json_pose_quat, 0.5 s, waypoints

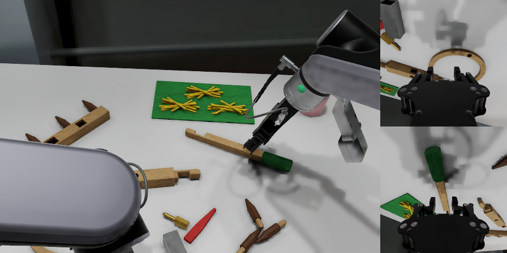R 581 -123 58, 22 31 -92, -82 57 0, 29. L 395 125 71, 45 13 -88, -47 87 -12, 35. Camera 89 35 577, 71 -6 -71, -3 -100 5
{"right": {"position": [0.581, -0.123, 0.058], "rotation": [0.174, -0.457, 0.868, 0.090], "gripper": 0.029}, "left": {"position": [0.395, 0.125, 0.071], "rotation": [0.242, -0.251, 0.937, 0.002], "gripper": 0.035}}

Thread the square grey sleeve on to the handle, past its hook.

{"right": {"position": [0.585, -0.125, 0.045], "rotation": [0.158, -0.514, 0.840, 0.079], "gripper": 0.028}, "left": {"position": [0.388, 0.120, 0.068], "rotation": [0.217, -0.190, 0.957, 0.036], "gripper": 0.033}}
